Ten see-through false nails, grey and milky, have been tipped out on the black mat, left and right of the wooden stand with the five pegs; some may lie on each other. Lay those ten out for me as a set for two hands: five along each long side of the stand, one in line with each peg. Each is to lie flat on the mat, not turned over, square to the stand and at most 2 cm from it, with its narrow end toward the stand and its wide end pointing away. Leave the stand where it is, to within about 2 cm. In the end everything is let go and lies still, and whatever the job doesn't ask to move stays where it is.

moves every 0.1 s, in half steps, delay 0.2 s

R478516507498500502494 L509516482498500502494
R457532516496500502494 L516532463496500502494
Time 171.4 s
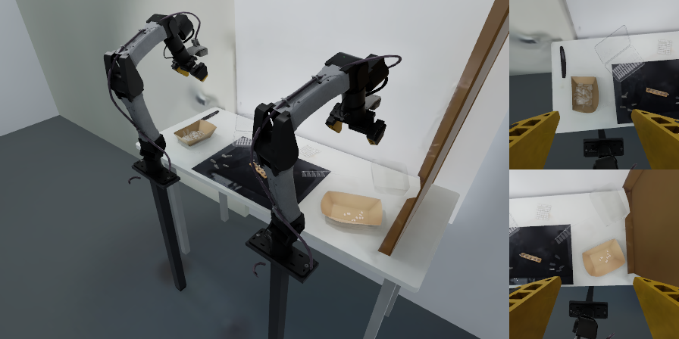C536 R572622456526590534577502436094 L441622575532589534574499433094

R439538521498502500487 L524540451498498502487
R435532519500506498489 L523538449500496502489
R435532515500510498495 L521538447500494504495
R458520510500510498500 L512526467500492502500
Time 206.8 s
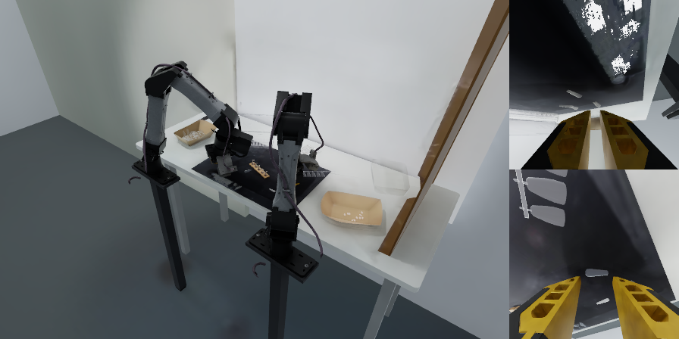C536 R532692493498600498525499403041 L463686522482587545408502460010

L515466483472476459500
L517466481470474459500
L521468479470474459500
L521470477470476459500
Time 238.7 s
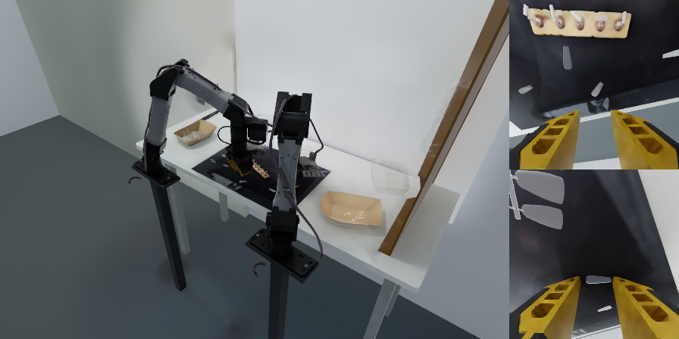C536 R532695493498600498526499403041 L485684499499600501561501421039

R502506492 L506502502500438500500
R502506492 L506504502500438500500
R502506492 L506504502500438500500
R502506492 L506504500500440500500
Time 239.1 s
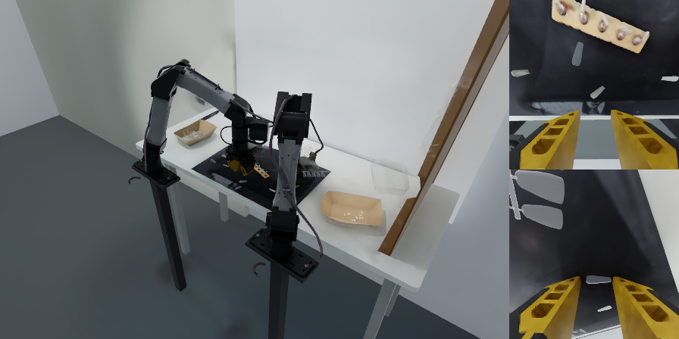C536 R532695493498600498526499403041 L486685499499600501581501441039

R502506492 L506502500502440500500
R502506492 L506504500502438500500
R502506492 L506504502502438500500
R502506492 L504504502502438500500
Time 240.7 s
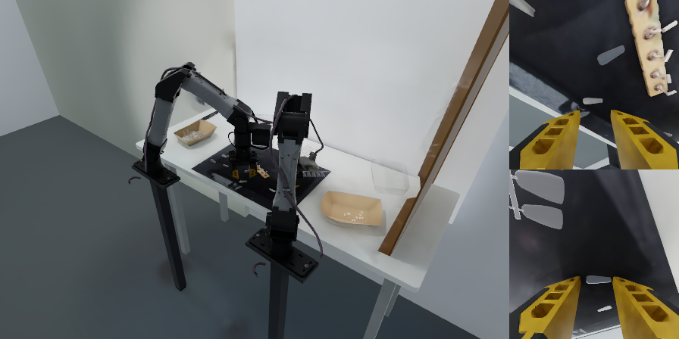C536 R532695493498600498526499403041 L489690499500600500600500508039

R502506492 L488516505
R502506492 L488516503
R502506492 L488516503
R502506492 L488516503
R502506492 L488516505
R502506492 L486514503
R502506492 L490510502
R502506492 L492508502
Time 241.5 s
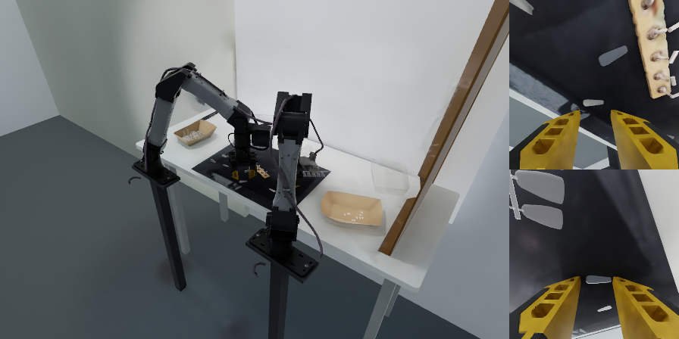C536 R532695493498600498526499403041 L488691499499600500600501509039

R502506492 L492508502
R502506492 L492508502
R502506492 L492508502
R502506492 L494506502
R502506492 L494506502
R502506492 L494504502
R502506492 L496504502
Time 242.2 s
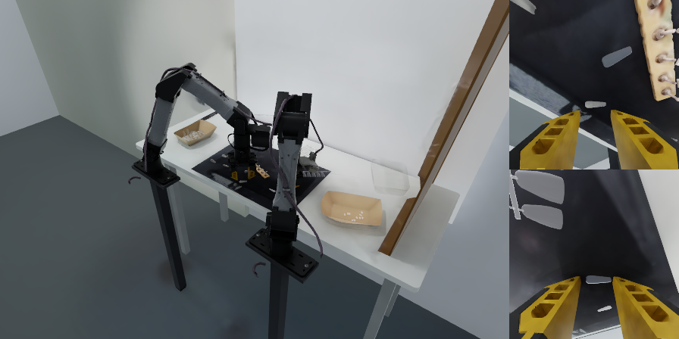C536 R532695493498600498526499403041 L488692499499600500600501509039

R502506492 L496504502
R502506492 L496504502
R502506492 L496504502
R502506492 L496504502
R502506492 L496504502
R502506492 L496504502
R502506492 L496502502
R502506492
R502506492
R502506492
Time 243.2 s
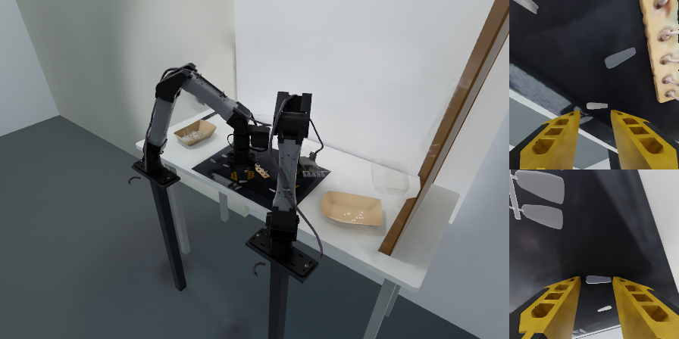C536 R532695493498600498526499403041 L487692499498600500599502510039

R502506492
R502506492 L504504502
R502506492 L506510504
R502506492 L506510504
R502506492 L500516504
R502506492 L498518504
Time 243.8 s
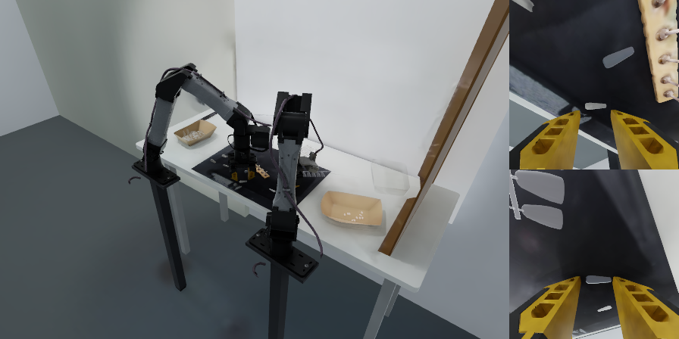C536 R532695493498600498526499403041 L488693499499600500599501510039

R502506492 L496514504
R502506492 L494514504502502504500
R502506492 L494512504
R502506492 L494510504
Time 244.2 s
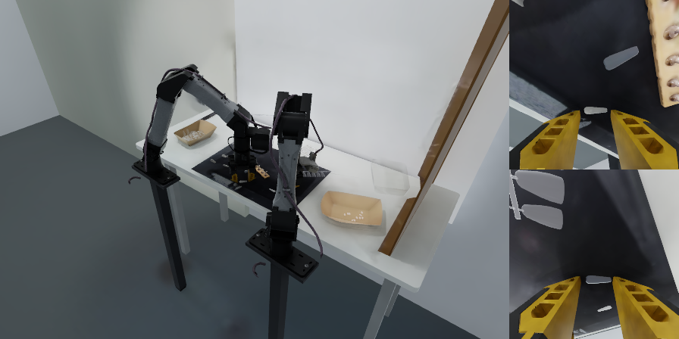C536 R532695493498600498526499403041 L488694499499600500599501510039

R502506492 L496508504
R502506492 L498506504
R502506492 L498506504
R502506492 L498506504
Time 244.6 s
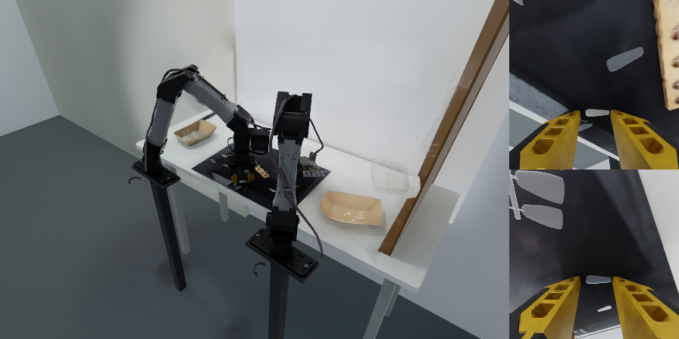C536 R532695493498600498526499403041 L487695499498600500599502510039

R502506492 L498506504
R502506492 L498506504
R502506492 L498506504
R502506492 L498506504502502504487
R502506492 L498506504502500504487
R502506492 L498506504500500504493
R502506492 L498506504
R502506492 L498506504
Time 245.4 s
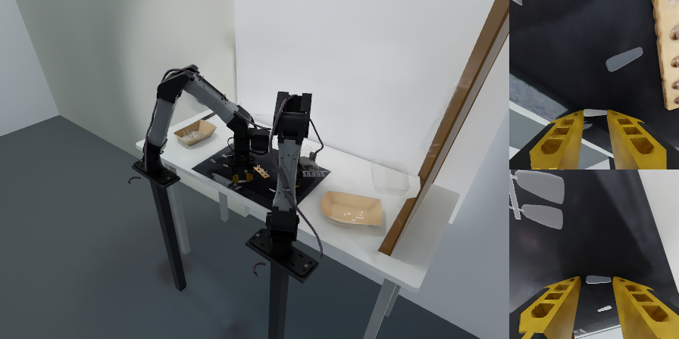C536 R532695493498600498526499403041 L487695499498600500599501510029

R502506492 L498506504
R502506492 L498506504
R502506492 L498506504
R502506492 L498506504
R502506492 L500506504
R502506492 L500504502
R502506492 L500504502
R502506492 L500504502
R502506492 L500504502
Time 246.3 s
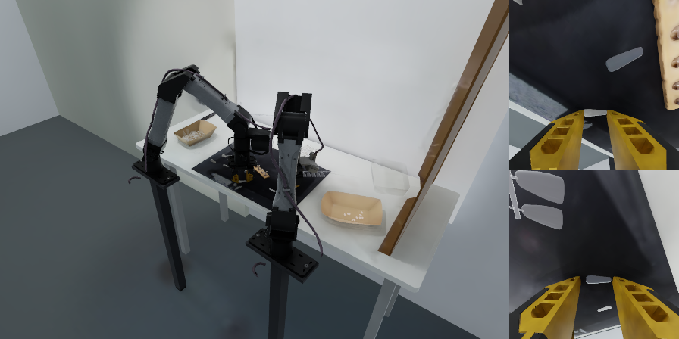C536 R532695493498600498526499403041 L487695499498600500599502510029

R502506492498500500485 L500506502
R502506492498500500485 L500506504
R502506490496500500492 L498504504
R501506488496500500495 L498506504
R501506488496500500495 L498506502
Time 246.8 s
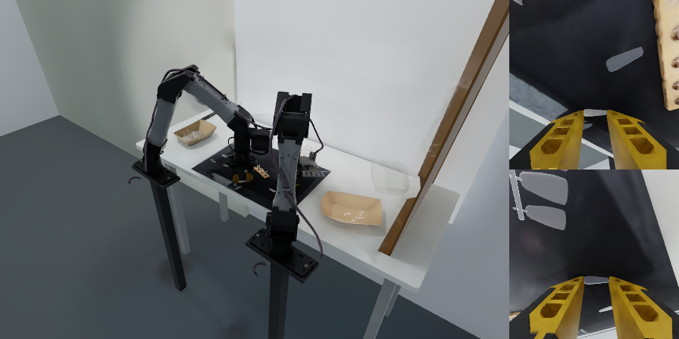C536 R532695494498600499526500403031 L487695499498600500599502510029

R501506488496500500495 L498504502
R502480502502500498505 L508480500502502496500
R505456516508498498500 L518454495500502490500
R505436520508484498500 L522436495497516488500
R505418524512468497500 L522420495497532488500
R513404523514456497500 L522404499495544488500
R519396511514450497500 L526390501493552486500
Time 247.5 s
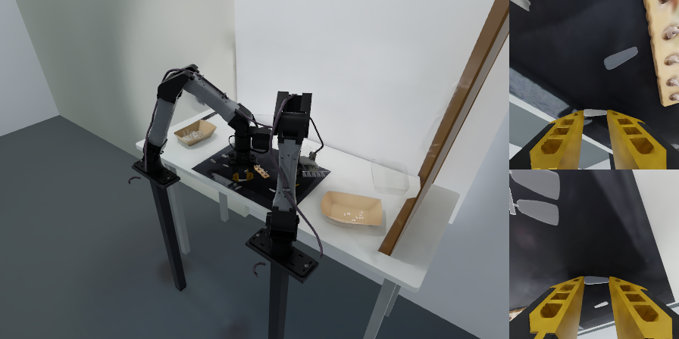C536 R532693492497600495529496404031 L487693499496600500600504507029

R526414503514448497500 L530404501491556484500
R530434497516446497500 L528424499489558485500
R531458488512444497500 L522450499489558489500
R531474478508442498500 L520464499490558491500
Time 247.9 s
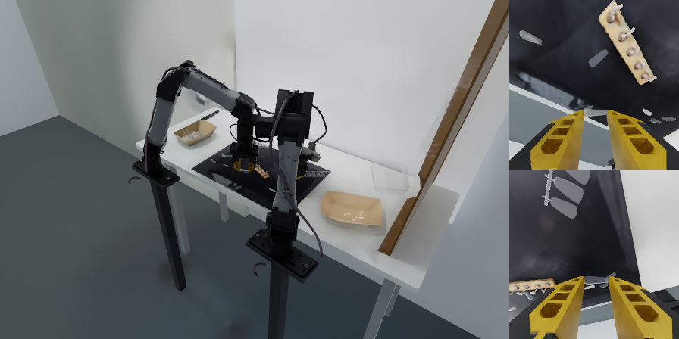C536 R534684491497600495549497413031 L490683501496600500599504485029

R529484473506442498500 L522472499490558493500
R529486475506440500500 L520480501490558495500
R527486483508440500500 L520488501490558495500
R525488489512440497500 L520492503490560495500
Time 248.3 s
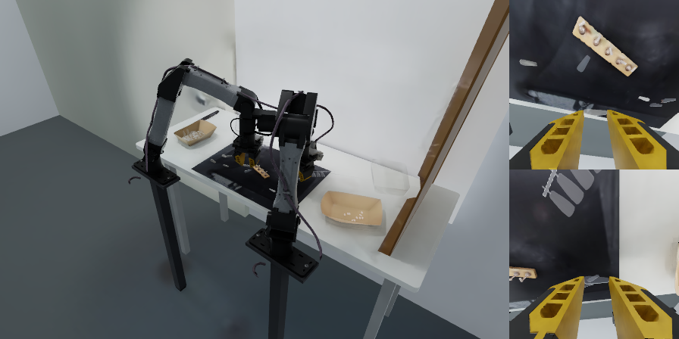C536 R539683486497600494570498428031 L492679503498600498592501460029

R514506497512440497500 L522490503490560495500
R508518502510442498500 L522488503490560495500
R502516504508458500500 L524488503488558495500
R502510504506474500500 L524488503488558495500
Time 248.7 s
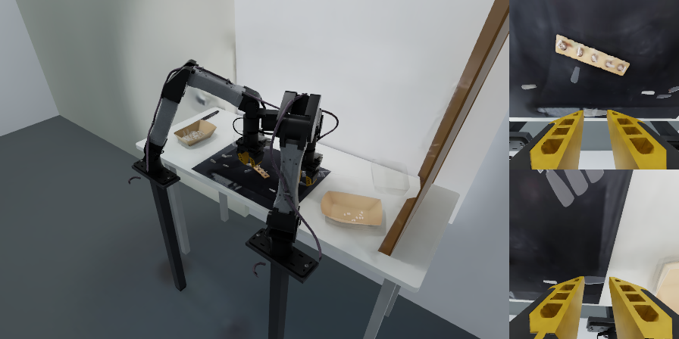C536 R543686483497600495587500450031 L494681505496600495578500438029

R502500506504486500500 L526488503488558493500
R502496506504492500500 L524488503488560493500
R502494506 L526488503488560493500
R500494506 L526488503488558491500
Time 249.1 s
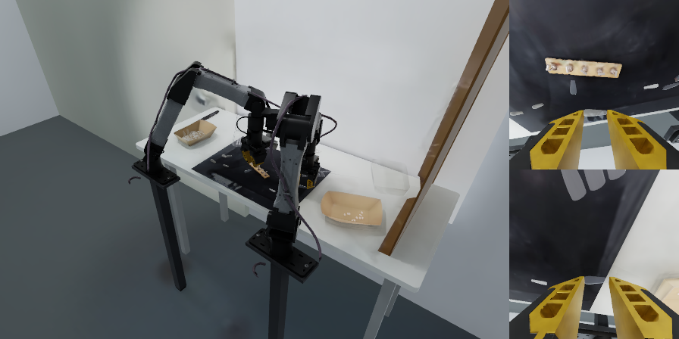C536 R543689483498600496593501462031 L497682508493599492559498420029

R500494506 L528488503488558491500
R502494506 L526484503486558491500
R502494506 L530482503485558489500
R502494506 L530482503485558489500
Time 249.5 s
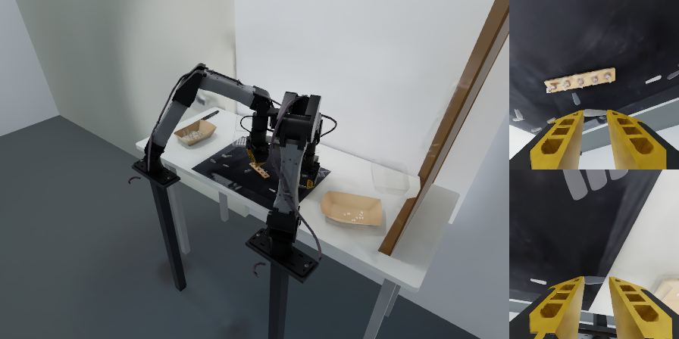C536 R543689483498600496593501463031 L500683511491599490536494407029

R500494506 L530482501485558487500
R500494506 L530484501485558487500
R500494506 L528484501485558487500
R500494504 L528484501485558487500
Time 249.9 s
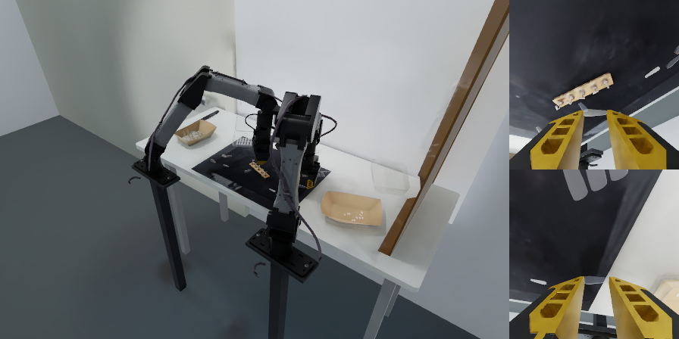C536 R543689483498600496593501464031 L504683513491599488511489401029

R500494506 L528482501485558487500
R500494506 L528482501483558487500
R500494506 L528482499483558487500
R500494506 L526484499483556485500
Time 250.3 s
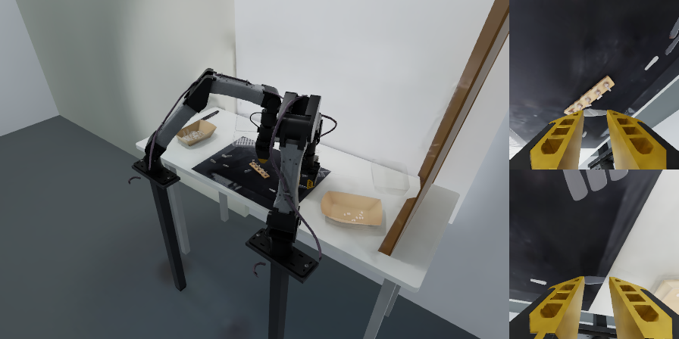C536 R543689483498600496593501464031 L507683516489598485484484403029

R500494506 L526484497483556485500
R500494504 L524482497483556485500
R500494504 L524488497483556485500
R500494504 L522492495483556483500
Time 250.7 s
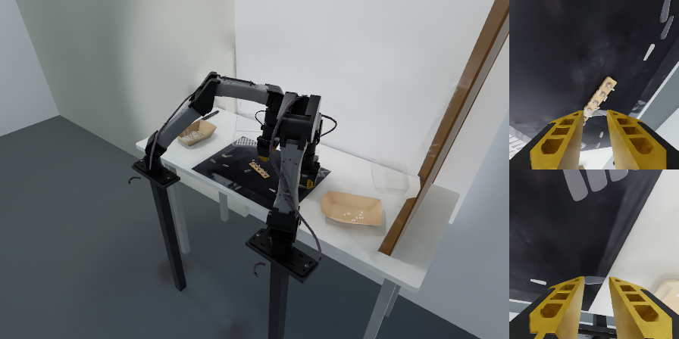C536 R543689483498600497593501464031 L510683518488598483460479411029

R500494504 L520504495483556483500
R500494504 L518512493483556485500
R500494504 L516506491485542487500
R500494504 L513506487485534487500
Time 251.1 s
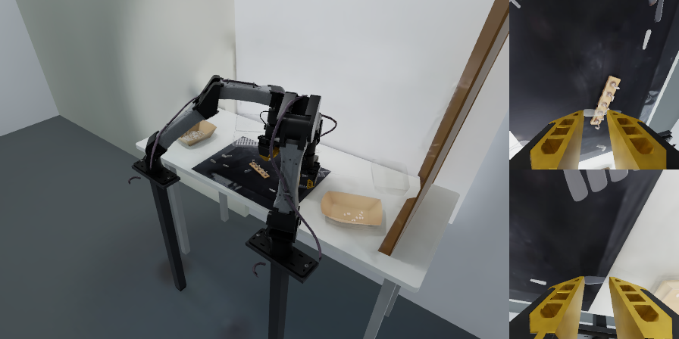C536 R543689483498600497593501464031 L513685520487597480438477425029

R500494504 L513502485487528487500
R500494504 L509504486487526489500
R500494504 L505510486488522493500
R500494504 L503514486488520493500
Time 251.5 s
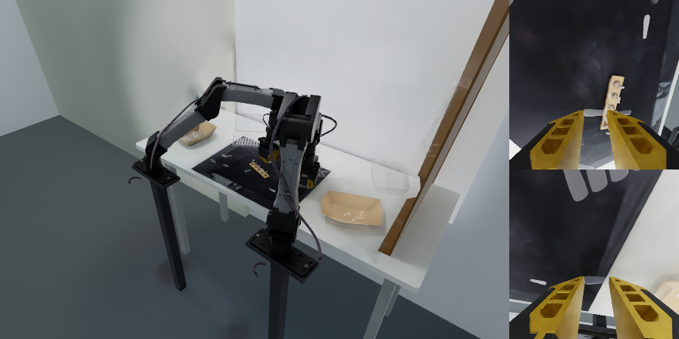C536 R543689483498600497593501464031 L514688520487597479425476438029

R500494504 L503512486490516495500
R500494504 L501510484490512497500
R500494504 L501510484492508496500
R502494504 L501506484492506496500
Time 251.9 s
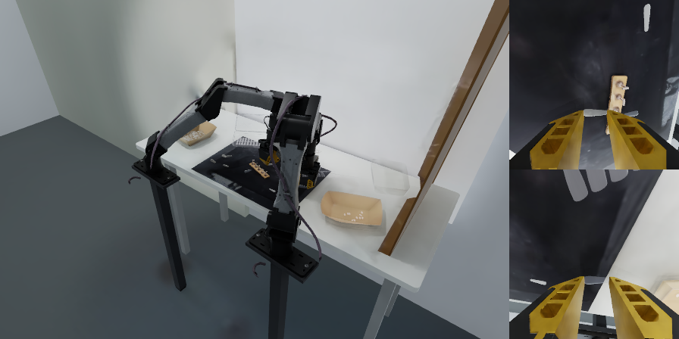C536 R543689483498600497593501464031 L514690520487597478420476445029

R502494504 L501502484492504496500
R502496504 L503494484492502496500
R502496502 L503494484492502496500
R502496502 L503492484492502496500
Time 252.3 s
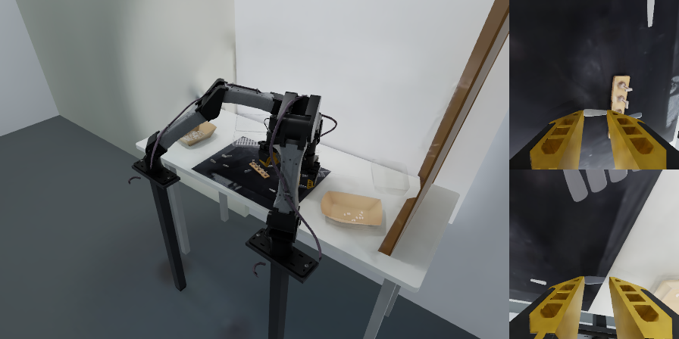C536 R543689483498600497593501464031 L513692520486597478419476446029

R502496502 L503492484492502496500
R500496502 L503492486492502496500
R500496502 L503492484492502496500
L503492484492502496500
L503492486492502496500
L503492486494502496500
L503492486494502496500
L503492486494502496500
L503492486494502496500
L503492486494502496500
L505492486494502496500
L503490488494502496500
L504490492
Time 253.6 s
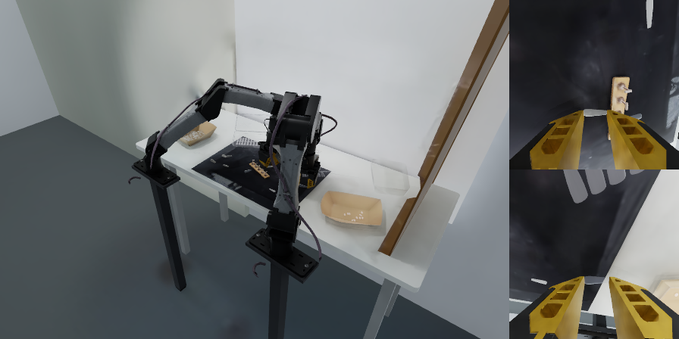C536 R543689484498600497593501464031 L513693520486596477419476447029

L504492494
L504492494
L504492496
L504492496
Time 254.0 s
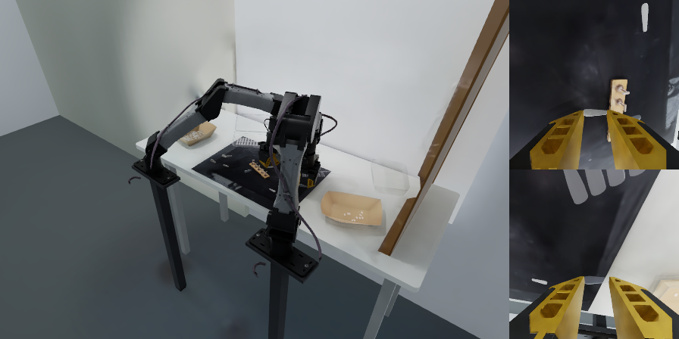C536 R543688484498600498593501464031 L513692519487596475419475447029

L504492496
L504492496
L504492496
L504492496
L508490498496502494500
L510488500492502492500
L510488500492502492500
L506490504494500494500
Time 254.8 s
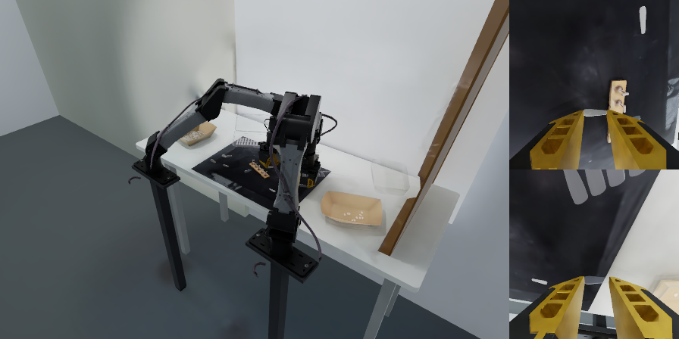C536 R543688484498600498593501464031 L514692518487596474418475448029

L506494506
L504498506
L502502506
L500508506
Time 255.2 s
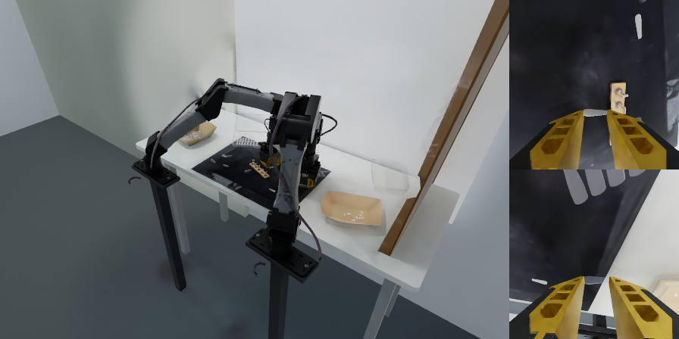C536 R543688484498600498593501464031 L515692518489595471417475450029

L498508506
L496504506
L496502506
L496500506
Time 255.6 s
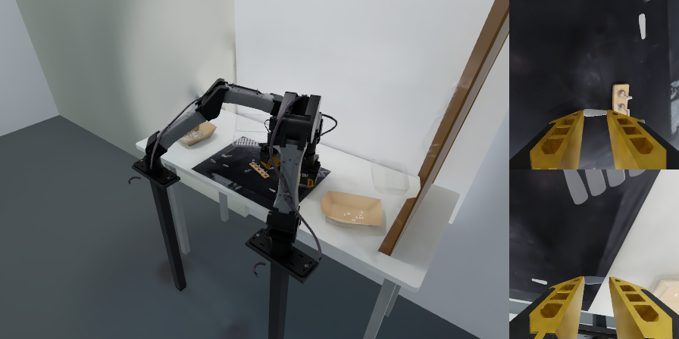C536 R543688484498600498593501464031 L515693518490595471417476450029

L498498506
L500498506
L500496506
L500496504
L500496504
L500496504
L500496504
L500496504
L500496504
L500496504
L500496504
L500496504
L500496502
L500496502
hold
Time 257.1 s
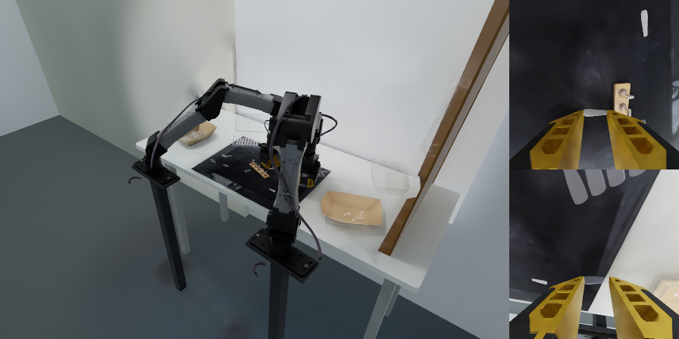C536 R543688484498600498593501464031 L515694518489595471417475449029

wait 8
L500496500500500500506
L500496500500500500506
hold
hold
hold
hold
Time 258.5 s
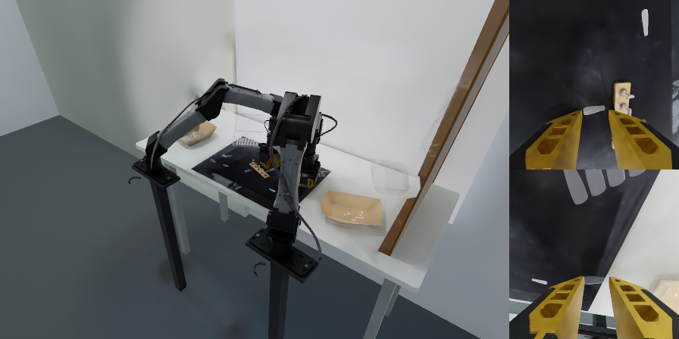C536 R543688484498600498593501464031 L515694518489595471417475449034

L502496500
L504498500
L512478501502500494500
L520458501501500488500
L520438501504484492500
L514428501508470500500
R504478510504500498500 L496424504510456505500
R507456520508500498500 L478430509512450507500
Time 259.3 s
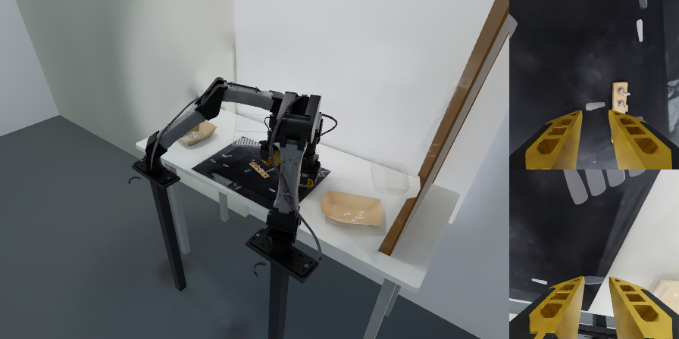C536 R543688484498600498593501464031 L516689519492595471418477447034

R507442520508500498500 L459448514515448511500
R505438514506500498500 L443470519517446515500
R496458502504490496500 L433498525517444517500
R490476497504480494500 L431514529517444517500
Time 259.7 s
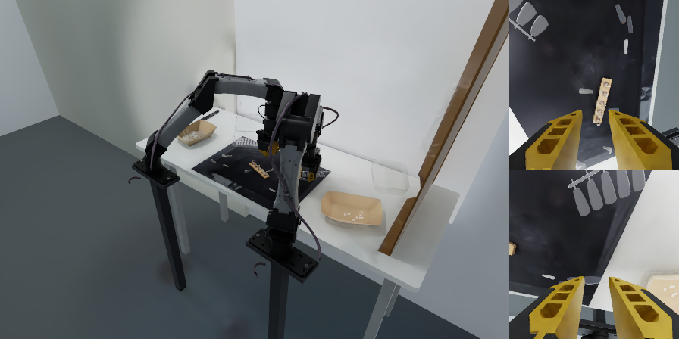C536 R544681486499600500593501464031 L512677519496596473433477430034

R480492493502470494500 L425516530517444517500
R468504492498464492500 L423514530519444515500
R457518488494462492500 L421512530519444515500
R451526490492462490500 L419512532519442515500
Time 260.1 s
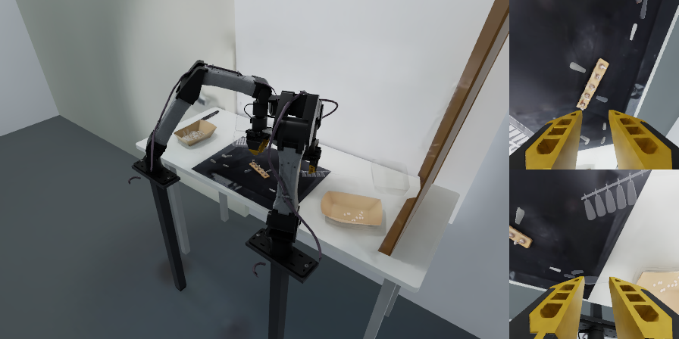C536 R543675487501600505596501471031 L501678521496597477455477414034

R448526495492462490500 L418516534519442513500
R444526499493462488500 L416516534519444513500
R440526503493464488500 L417514532517444511500
R438526505493466488500 L421510532517444511500
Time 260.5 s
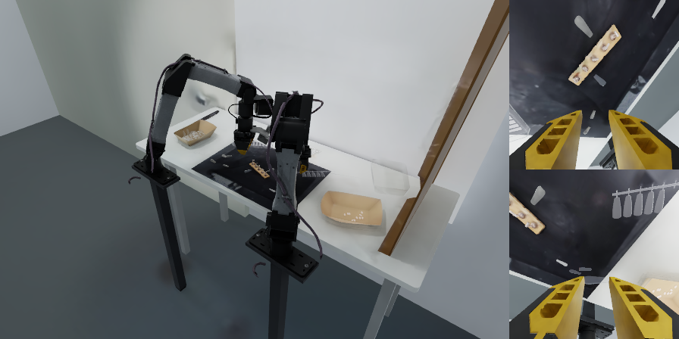C536 R534676488503600504600497491031 L487679524496598481481481404034

R436524511493466488500 L423508532518444509500
R435524517493466486500 L425508532518444509500
R433524525493466486500 L427510532518444509500
R432522535493466484500 L431510531518444509500
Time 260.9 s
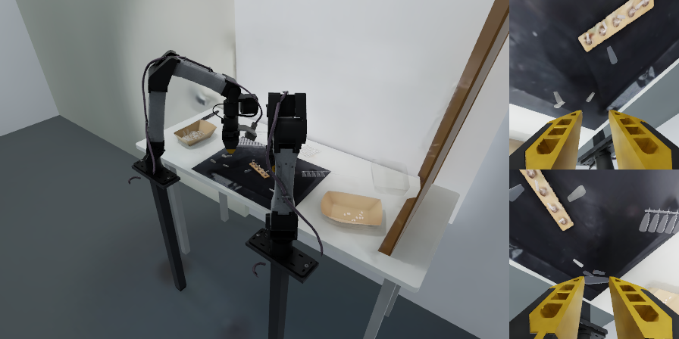C536 R523677491507600506599493510031 L474679527498599485508485401034

R434524539495468484500 L435518531516444509500
R436530537493468484500 L439522529516444507500
R463530520493478486500 L457520524514460507500
R471538517493480486500 L465530520514462507500
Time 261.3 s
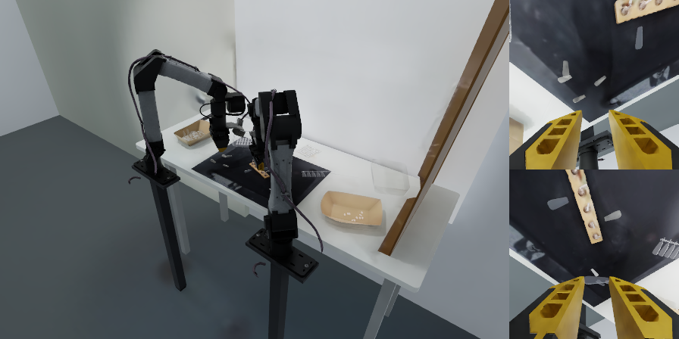C536 R510677497510599508595488528031 L464679530500599489534490407034

R475542519493480486500 L471540519512466507500
R469546522493478488500 L465544520512464509500
R477540515494484490500 L471532517510472509500
R490540508496484490500 L481530515512474507500
